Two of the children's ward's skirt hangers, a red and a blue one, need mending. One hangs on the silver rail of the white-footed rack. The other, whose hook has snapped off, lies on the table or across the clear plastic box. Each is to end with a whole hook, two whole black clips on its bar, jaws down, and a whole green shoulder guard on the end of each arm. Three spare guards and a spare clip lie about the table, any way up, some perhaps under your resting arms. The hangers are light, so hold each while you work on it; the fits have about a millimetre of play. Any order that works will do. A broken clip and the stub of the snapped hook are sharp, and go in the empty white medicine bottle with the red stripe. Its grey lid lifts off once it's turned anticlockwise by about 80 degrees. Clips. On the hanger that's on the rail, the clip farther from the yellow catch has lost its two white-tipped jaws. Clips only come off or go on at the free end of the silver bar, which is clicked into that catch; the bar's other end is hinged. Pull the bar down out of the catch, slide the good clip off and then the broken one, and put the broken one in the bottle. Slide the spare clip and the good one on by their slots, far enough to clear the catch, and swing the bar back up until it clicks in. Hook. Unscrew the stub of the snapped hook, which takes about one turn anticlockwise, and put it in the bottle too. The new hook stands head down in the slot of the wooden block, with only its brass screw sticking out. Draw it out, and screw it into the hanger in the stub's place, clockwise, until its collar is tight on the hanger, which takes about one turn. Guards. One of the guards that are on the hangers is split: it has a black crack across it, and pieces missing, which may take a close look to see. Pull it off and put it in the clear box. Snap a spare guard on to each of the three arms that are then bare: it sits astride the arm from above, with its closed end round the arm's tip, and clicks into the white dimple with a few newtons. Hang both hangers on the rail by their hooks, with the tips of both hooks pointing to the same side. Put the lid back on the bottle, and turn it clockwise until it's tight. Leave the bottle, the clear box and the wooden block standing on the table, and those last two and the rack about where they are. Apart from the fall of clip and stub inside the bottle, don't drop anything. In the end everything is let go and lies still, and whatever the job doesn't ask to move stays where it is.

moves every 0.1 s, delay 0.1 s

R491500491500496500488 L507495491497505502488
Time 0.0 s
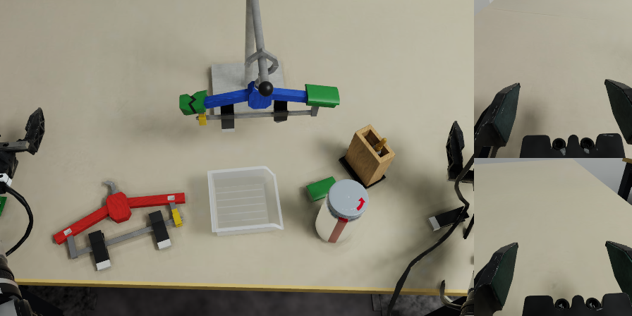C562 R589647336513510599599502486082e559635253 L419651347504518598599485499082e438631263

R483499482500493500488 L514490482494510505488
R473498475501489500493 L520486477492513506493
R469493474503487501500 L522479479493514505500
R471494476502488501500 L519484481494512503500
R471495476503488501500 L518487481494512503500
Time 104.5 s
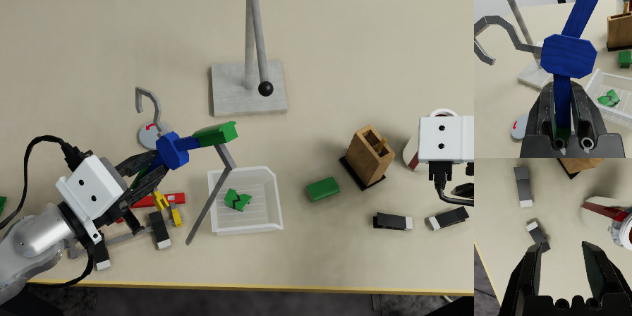C562 R569640315486597520510481598037e572597260 L479635319575511565562522425014e424605259

R501512491495484481500
R502513492495485481500
R503513494495485481500
R504515496496485480500
R503516497496485481500
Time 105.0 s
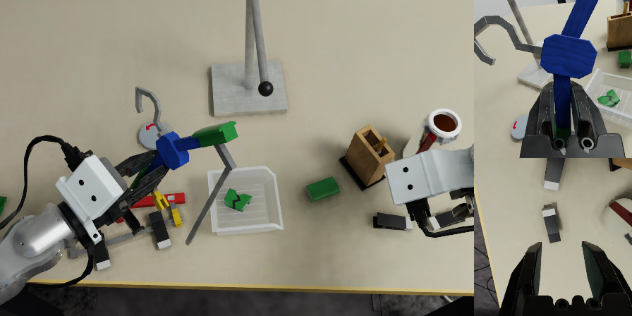C562 R568647311509599510483491598037e572597261 L479635319575511565562522425014e424605259

R502511500498489487500
R502510501499493492500
R502510502499496495500
R502512501499497496500e496500505
R501510502500497496500e497500505
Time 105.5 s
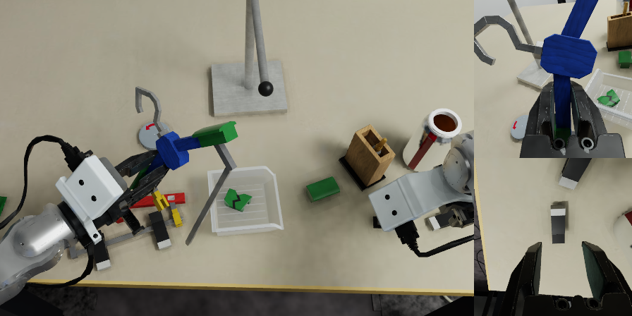C562 R569652310520598509472497596037e571598262 L479635319575511565562522425014e424605259

R503510500499498496500
R501509501500498497500
R500509502500497497500
R502507502500498497500
R500504502
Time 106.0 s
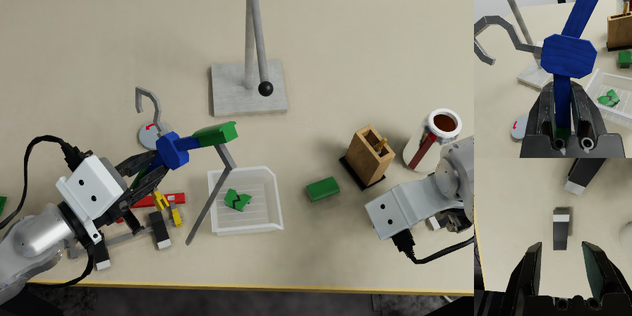C562 R569656310523597508469499595037e570598263 L479635319575511565562522425014e424605259

R502502502
R501501503
R501501503
R500500502
R501500502
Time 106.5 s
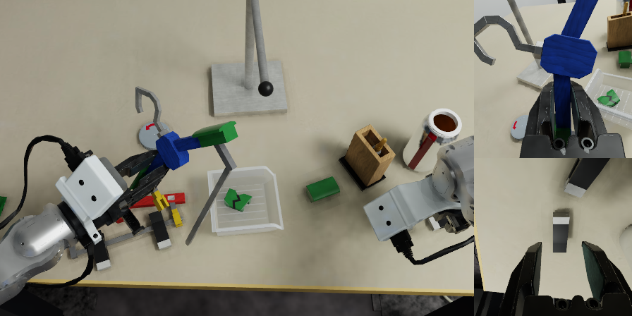C562 R569656310524597508469499595037e570599264 L479635319575511565562522425014e424605259

hold
hold
hold
hold
hold
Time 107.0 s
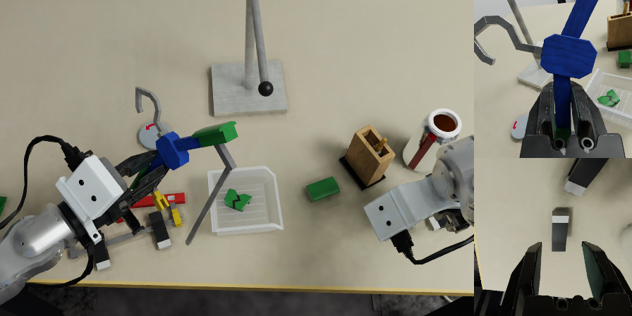C562 R569656310524597509469499595037e569600264 L479635319575511565562522425014e424605259

hold
R505507501501501500500
R509512503
R508511503501502500500
R507510502
R507511500
R506511500
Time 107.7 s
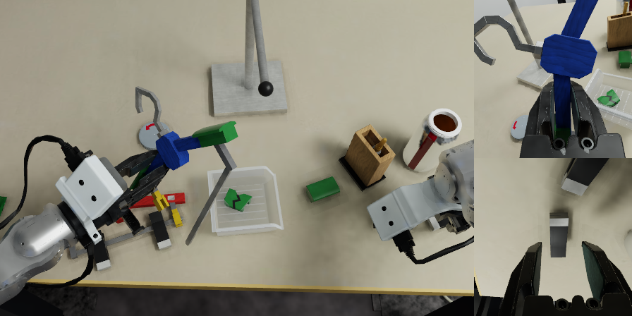C562 R572661311524597509471498596037e569602265 L479635319575511565562522425014e424605259

R505509501
R504506500
R504506500
R504507500
R504508500
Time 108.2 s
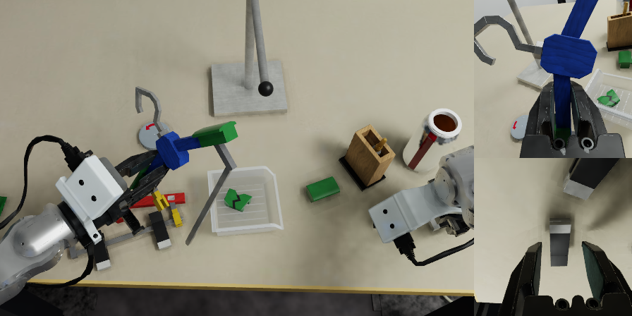C562 R573664312524597510471498596037e568603265 L479635319575511565562522425014e424605259

R503507499
R503504499500501499463
R502502499500500499463
R502501499500500499477
R502501499499500499483
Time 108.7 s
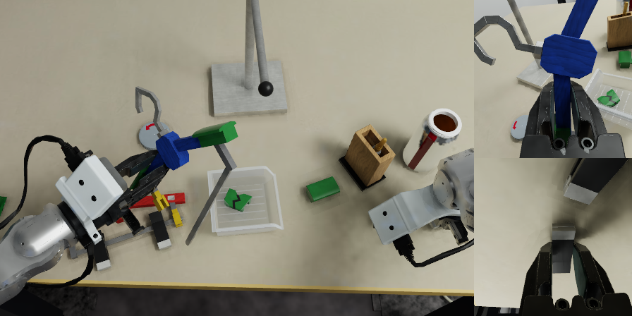C562 R574666312524597510471497596018e568605266 L479635319575511565562522425014e424605259

R502501499499500499483
R502501498499500499483
R501501498
hold
hold
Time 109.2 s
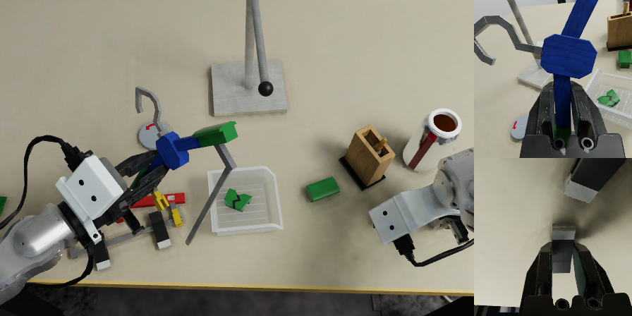C562 R574666312525596510471498596018e568604266 L479635319575511565562522425014e424605259

hold
hold
R498488499500499501490 L501495500501502498490
R495475499501498503490 L501490501502503495490
R480469500504492509490 L502485501502504493490
R468470501507488515490 L502482503503504491490
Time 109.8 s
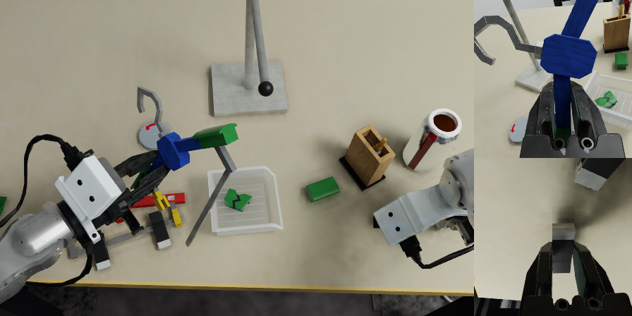C562 R574660311524597511469497595018e570601263 L480633318577508563560521423014e424606259

R459477500508484518490 L502482502503505491490
R457479501509483519490 L501482503503505491490
R456480502509483520490 L501481503503504492490
R457481500509483520490 L501482503503504492490
R457481499508484520490 L501482503503504491490
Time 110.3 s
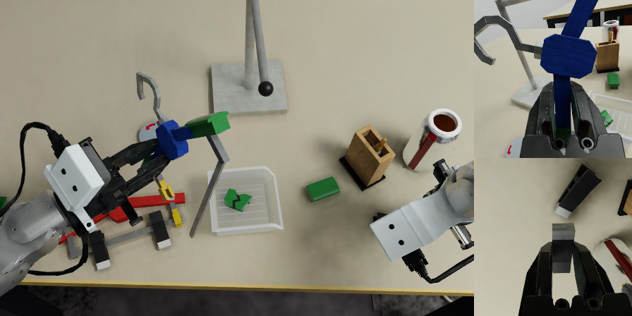C562 R560653308496598522451479585018e574596257 L482627319583497556556517419014e425607261

R458481498508484520490 L501481503503504491490
R458480499508484520490 L500481503503504491490
R459480498509484519490 L500481503503504491490
R459479498509484519490 L500481503503505491490
R460479497509484520490 L500481503502504491490
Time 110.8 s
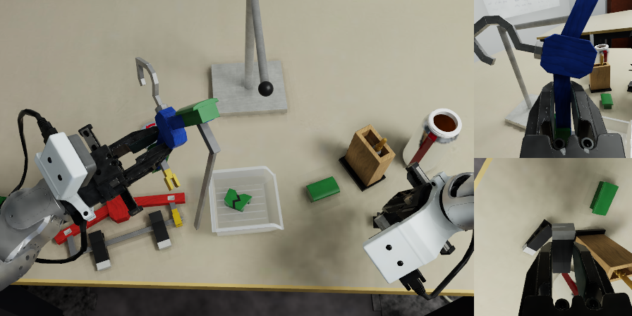C562 R546647306467591527441458569018e575595254 L483620319586485549551513415014e426608262

R460478497508484520490 L500482503502504491490
R460478497508484520490 L500482502503504492490
R461477498508484520490 L501482503503505492490
R461477497508484520490 L500481503503504492490
R462477497509484520490 L500481503503504491490
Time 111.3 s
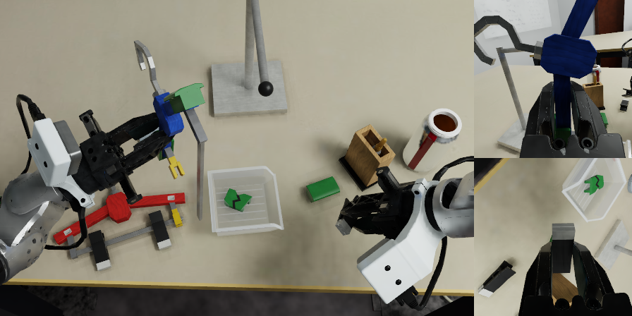C562 R531641303439576522441437550018e575597255 L484613320587473542546511412014e428610264

R462477497509485519490 L500481503502504491490e504509502
R464478497509485519490 L500482503502504491490e504511502
R464477497508485519490e494516511 L500480503503504492490
R465477496508485519490e492518513 L502479502504505493490
R465475496509485519490 L501482502503505492490
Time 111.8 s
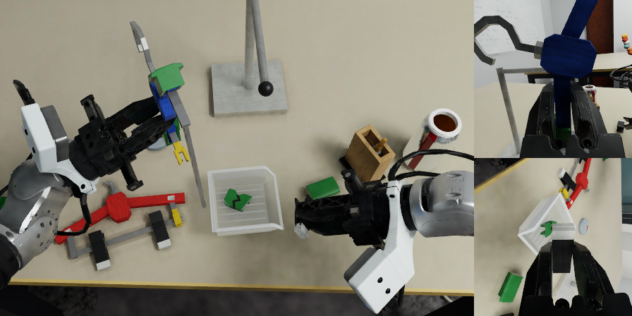C562 R515635299416553510452417529018e571603261 L485606320586461534540508409014e430613266

R466473497510485519490 L500481503503505491490
R466475496509485519490 L500480502503505491490
R468476496508486518490 L500481502502505492490e507510503
R473477497507488516490 L499483502502504493490e506511502
R478480498506490514490 L500486501503503495490
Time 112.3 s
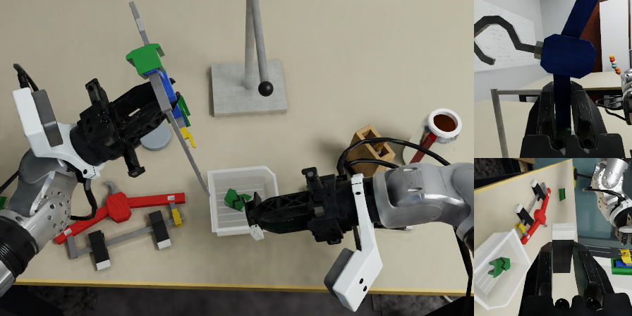C562 R503629297406533496467407513018e567609266 L485601321582451528535505406014e433615268

R484479499505493511490 L500486500503502497490
R488478501504496508490 L501491500502502498490
R491478501503497506490 L502492499501503498490
R491479501502497507490 L501493500501502498490e505507501
R491480500502498507490 L500492500501502497490e504508500
